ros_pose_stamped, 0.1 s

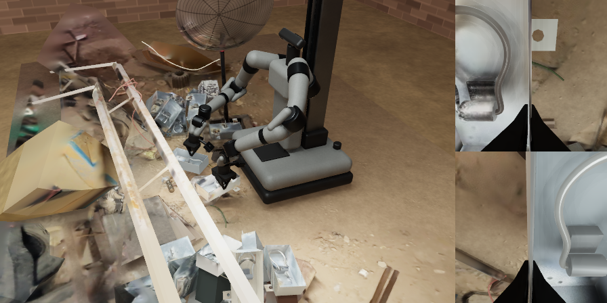R 436 -151 145, 13 -13 -98, 70 71 0, 2. L 374 180 166, -1 1 -100, -34 94 1, 2. Camera 832 1502 1317, -28 -78 -56, -94 34 0
right_pose: {position: {x: 0.4363, y: -0.1510, z: 0.1451}, orientation: {x: 0.379, y: 0.921, z: -0.034, w: 0.087}}
right_gripper: {position: 0.0019}
left_pose: {position: {x: 0.3744, y: 0.1800, z: 0.1657}, orientation: {x: 0.170, y: -0.985, z: -0.004, w: 0.006}}
left_gripper: {position: 0.0020}

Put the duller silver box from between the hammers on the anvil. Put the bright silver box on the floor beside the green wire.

right_pose: {position: {x: 0.4304, y: -0.1275, z: 0.1474}, orientation: {x: 0.379, y: 0.920, z: -0.039, w: 0.092}}
right_gripper: {position: 0.0000}
left_pose: {position: {x: 0.3689, y: 0.2081, z: 0.1525}, orientation: {x: 0.167, y: -0.986, z: -0.002, w: 0.007}}
left_gripper: {position: 0.0000}
